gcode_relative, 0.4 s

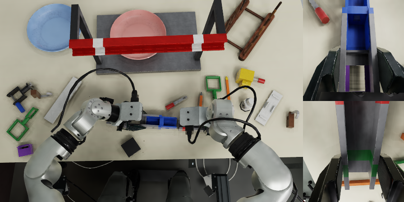R 296 -185 41, -1 3 -100, 100 -2 -1, 38. L 304 8 43, -4 -77 -64, -100 5 0, 38. Camera 136 -21 830, 28 1 -96, 2 -100 0

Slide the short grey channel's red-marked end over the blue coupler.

T1 G91 G1 X-1.8 Y-0.8 Z-0.3 A-0.3 B0.2 C0.4 S0.0
T2 G91 G1 X0.1 Y1.7 Z0.2 A0.0 B-0.1 C0.1 S0.0
